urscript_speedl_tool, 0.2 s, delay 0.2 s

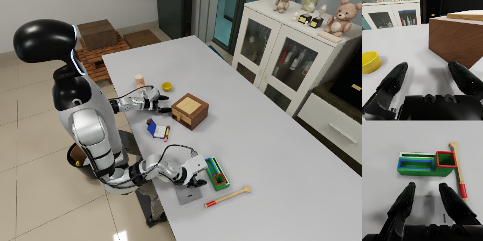R 74 677 331, 69 67 26, 35 0 -94, 44. L -63 691 738, 93 24 27, 27 4 -96, 78. Camera 719, 0 74 67, 100 0 0

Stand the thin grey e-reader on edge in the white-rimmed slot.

speedl(in_tool([-0.021, 0.007, 0.009, 0.00, 0.00, 0.00]), a=5) # right
rq_move(110) # right
speedl(in_tool([0.000, 0.000, 0.000, 0.00, 0.00, 0.00]), a=5) # left
rq_move(0) # left
